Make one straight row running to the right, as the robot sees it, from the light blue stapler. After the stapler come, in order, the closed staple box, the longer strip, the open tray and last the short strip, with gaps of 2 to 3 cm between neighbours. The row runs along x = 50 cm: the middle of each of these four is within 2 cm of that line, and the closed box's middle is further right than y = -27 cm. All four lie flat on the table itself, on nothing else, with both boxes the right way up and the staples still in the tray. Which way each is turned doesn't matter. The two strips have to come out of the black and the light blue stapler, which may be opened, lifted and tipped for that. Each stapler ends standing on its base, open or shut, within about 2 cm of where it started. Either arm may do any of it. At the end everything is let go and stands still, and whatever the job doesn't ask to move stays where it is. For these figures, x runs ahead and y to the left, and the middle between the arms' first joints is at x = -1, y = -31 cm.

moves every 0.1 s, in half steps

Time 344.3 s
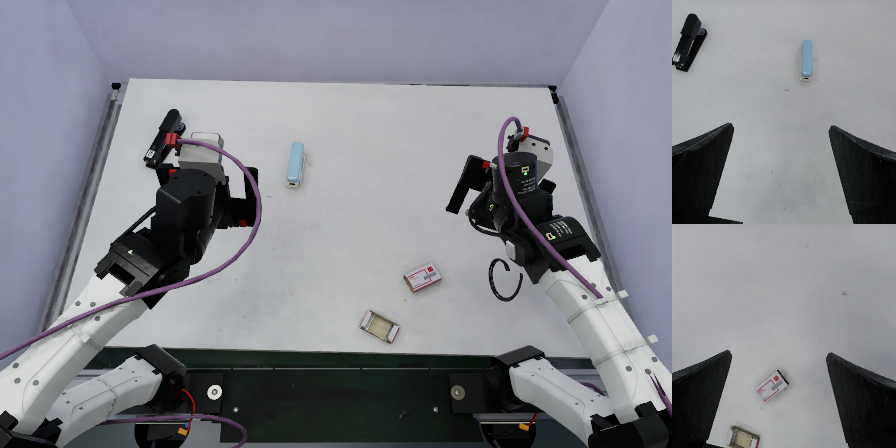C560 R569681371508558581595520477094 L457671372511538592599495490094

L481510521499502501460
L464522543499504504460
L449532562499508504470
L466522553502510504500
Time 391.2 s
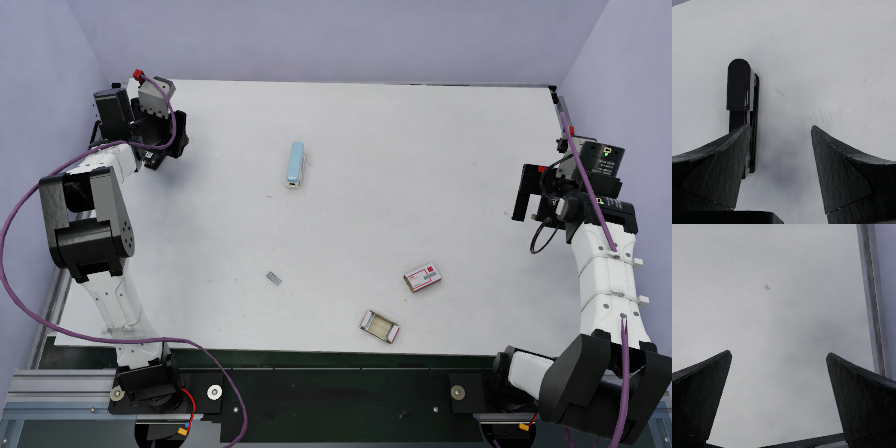C560 R602694373514574565598500479094 L414713436527552581594505466059

R492480509507494501500 L569448498517488496500
R493480510507496501500 L573448496518486495500
R493480510507496501500 L584452490517484493500
R493480510507496501500 L572450492515488495500
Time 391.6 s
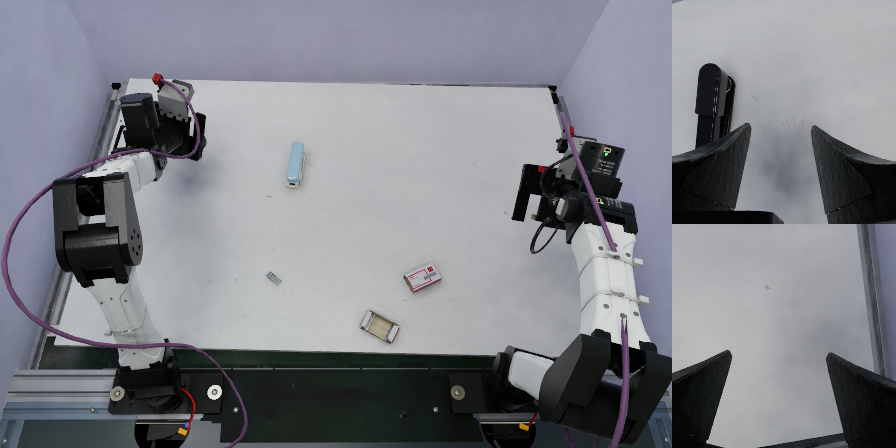C560 R602694373514574565598500479094 L426713434524550583595504470059

R495480509506496500500 L579446496517490493500
R495480509506496500500 L578446495518486492500
R495482509506496500500 L583452489517484491500
R496484507504496501500 L567454491515486492500
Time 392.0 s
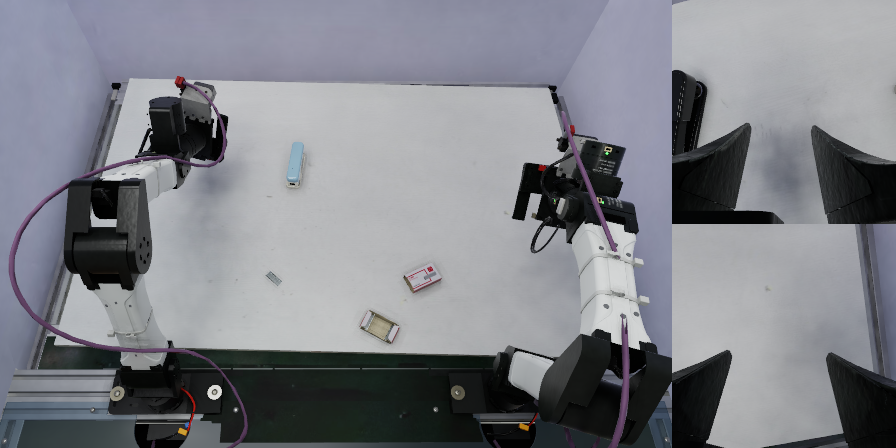C560 R602693374514574566598500479094 L437713433523548585596503473059

R495486506 L576452493517488491500
R495486506 L575450492518486492500
R495486506 L581452487518484489500
R495486506 L563450490517486491500
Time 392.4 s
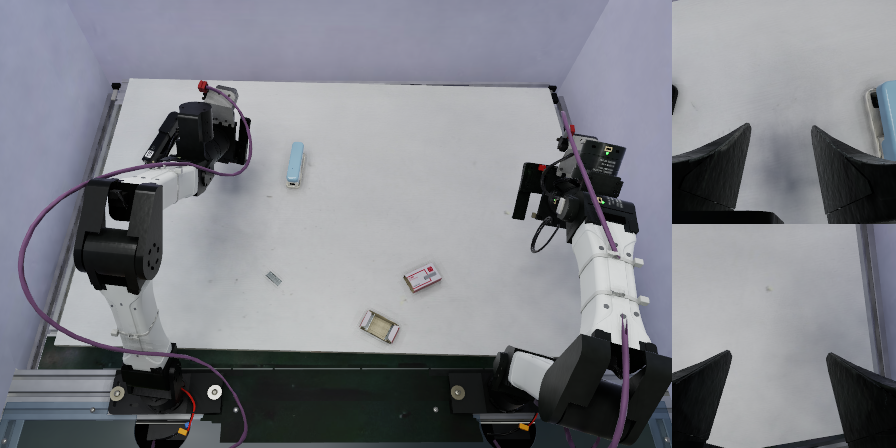C560 R602693374514574566598500480094 L449713432521546586597502475059

R495488506 L573448491517488491500
R495488506 L573448491518486489500
R496488504 L580450489518482489500
R496488504 L563452490517484491500
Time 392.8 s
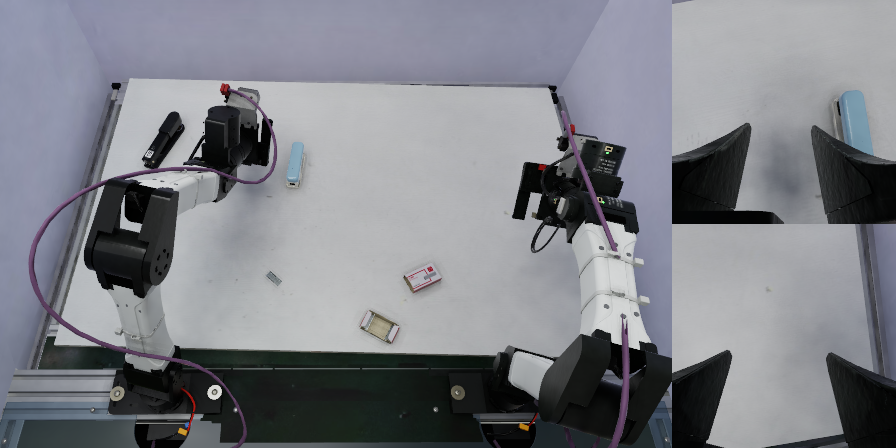C560 R602693374514574566598500480094 L461712430519543588598501478059

R496488504 L572456486515486489500
R495488506 L566458490515484489500
R495488506 L562460491515482489500
R496490504 L563460492514484488500
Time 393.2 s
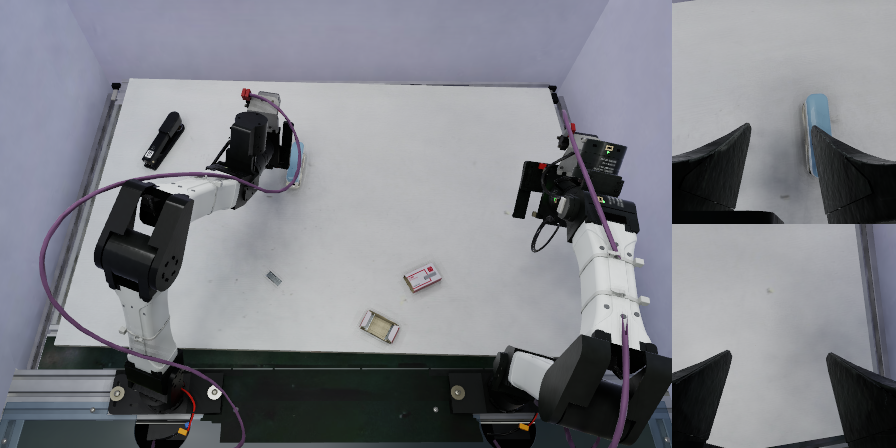C560 R602692374514573567598500480094 L471711428517541590598501482059

R497494503 L548462498514488488500
R496494502 L536472502512490489500
R496494502 L527478508511490491500
R496494502 L526484510510490492500
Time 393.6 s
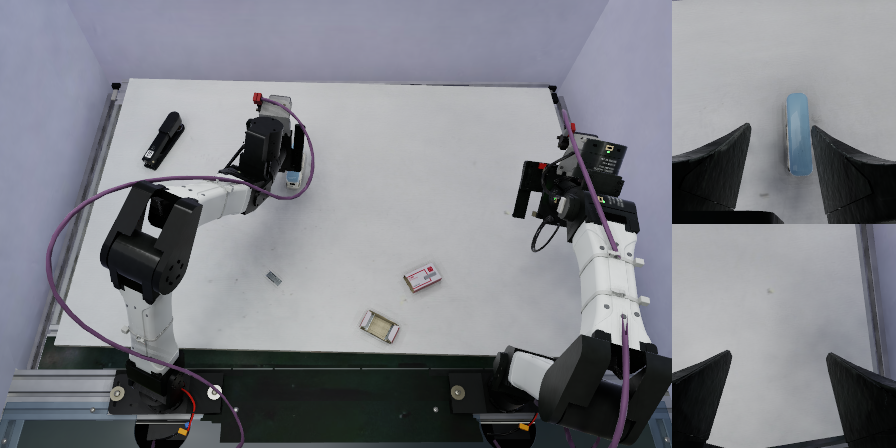C560 R602692374513573567598500480094 L475711426515540590599499484059

R497494503 L532488507508492494500
R497494503 L534484507508494494500
R497494503 L534478507510494492500
R499494501 L532476510510494492500
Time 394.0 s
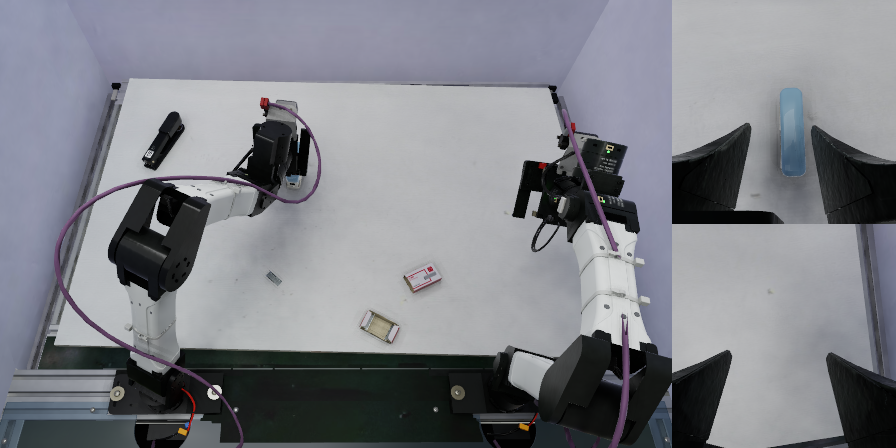C560 R602692374513573567598500480094 L478714426514541590599500485059

R499496501 L530478508510492492500
L527478508510494492500
L522474509510494492500
L519470509510496492500
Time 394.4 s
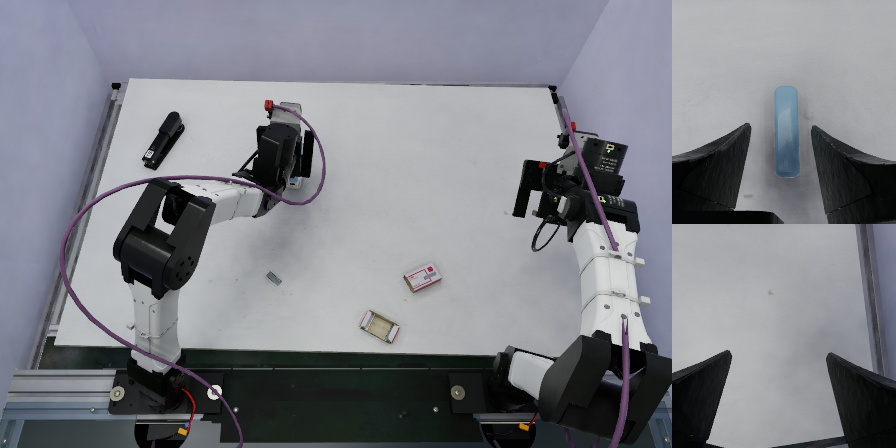C560 R602692375513573568598500481094 L479715426513542590599500486059

L518466510511496491500
L519466509511496491500
L519468509510496492500
L519468509510496492500
L518468510510496492500
L517468508510496492500
L517470508510496492500
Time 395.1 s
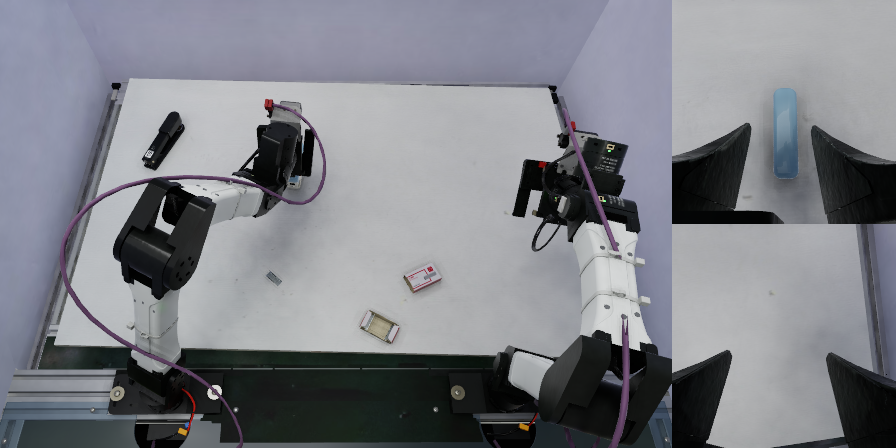C560 R602691375512573568598501481094 L479715426512541590599499487059

L517472508510496492500
L517472508510496492500
L516472506510496492500
L517472508510496492500
L517472508510496492500
L517472508508498494500
L517472508508498494500
L517470508510498492500
L519472506508498494500
L519472506508498494500
L519472506508498494500
L519472506508498494500
L517472508508498494500
L515474508508498494500
L512480505507498495500
L506484503506498497500
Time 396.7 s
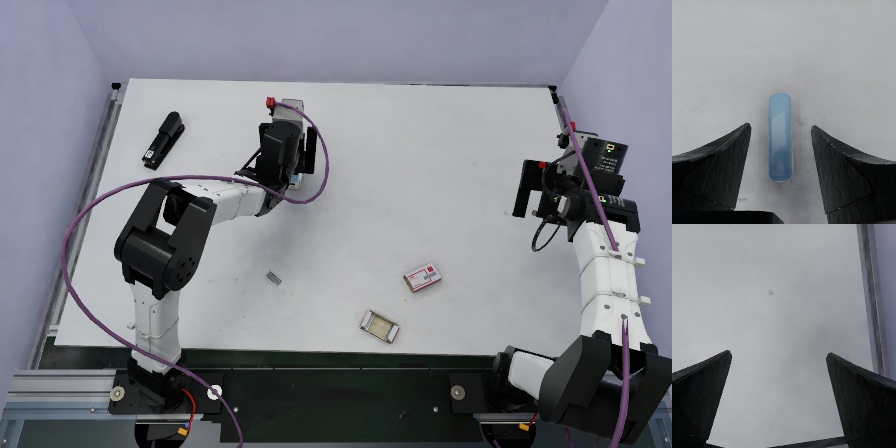C560 R602691375512573568598501481094 L481713426513540591599499487059

L506486503506498497500
L503486503506498497500
L503508500501498499500
L501528496497498500500
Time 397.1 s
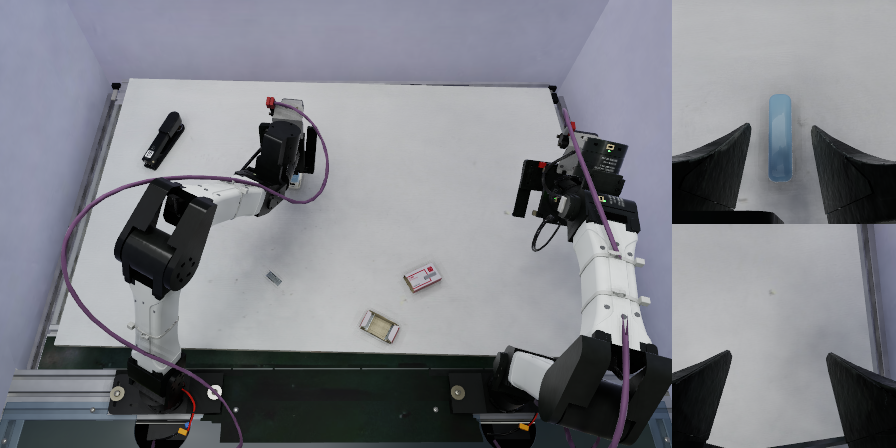C560 R602691375512573568598501481094 L481713427512539591599499487059

L501530496
L500540494493498502500
L498538493494498503500
L498536493494498503500
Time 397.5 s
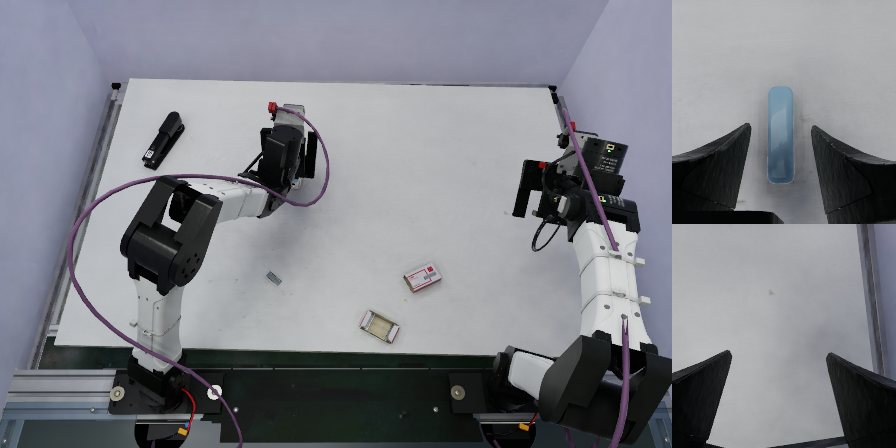C560 R602691375512573568598501481094 L481718426511542590599500487059

L500528494
L500524494
L500520494497498500500
L500520494
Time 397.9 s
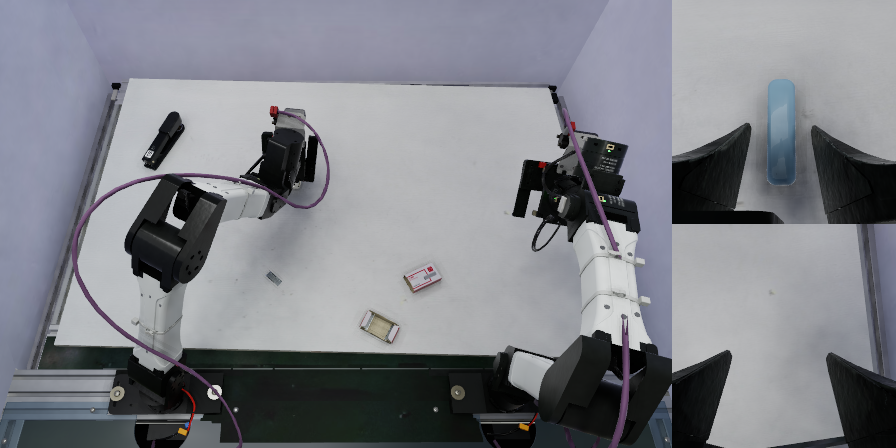C560 R602691375512573568598501481094 L481722426511544589599500488059

L498524493496498502500
L500526492
L498526493
L500518494
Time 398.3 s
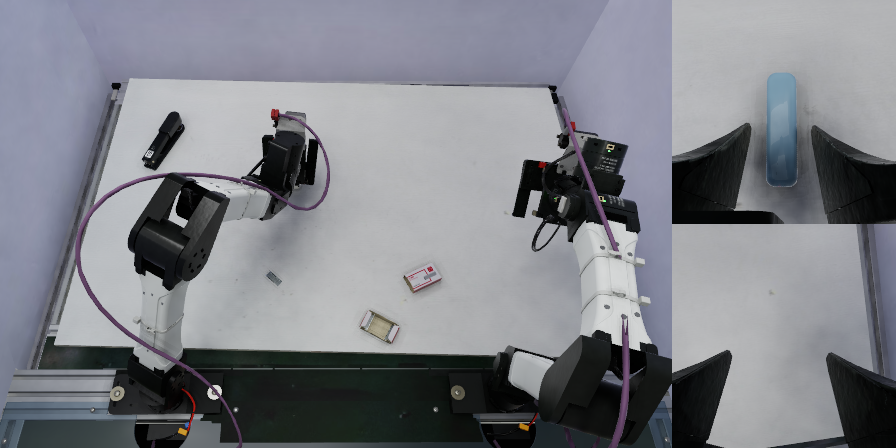C560 R602691375512573568598501481094 L480724426510546588599501488059

L500512494
L500508494
L500504494
L500506494
L500506494
L500506494
L498506493
L498506493
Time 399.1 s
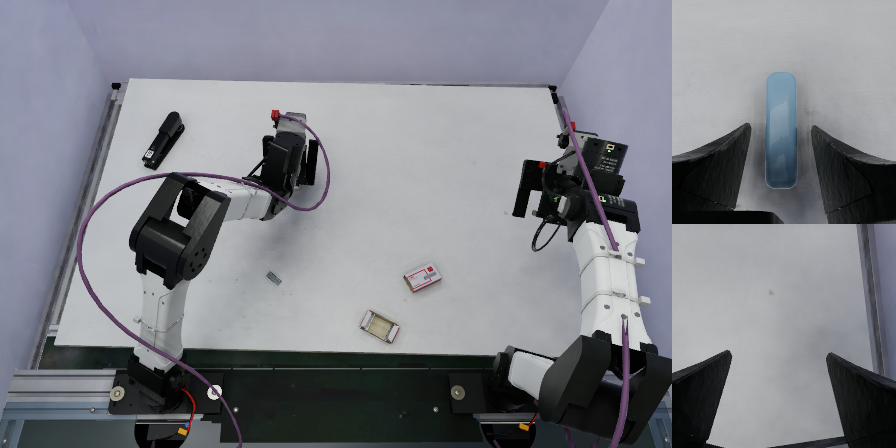C560 R602691375512573568598501481094 L481725426510546588599501488059

L498506493
L498508493
L500508492
L500508492
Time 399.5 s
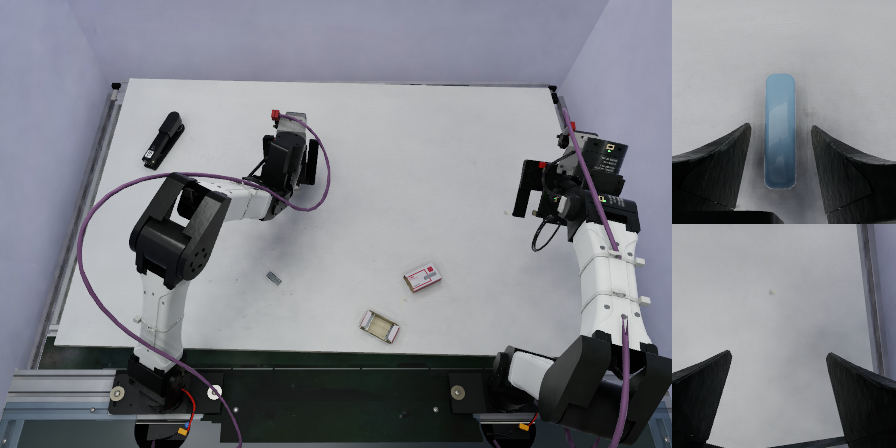C560 R602691375512573568598501481094 L481725426510545589599501488059

L497510492
L497510492
L495510493
L497510492
L495510493
L497510492
L495510493
L497510492
L495510493
L497510492
L495510493
L497510492
L495510490496500502500
L494510489
L494510489
L495510490
L497510489
L497510489
L497510489
L497510489
L497510489
L497510489
L495508490
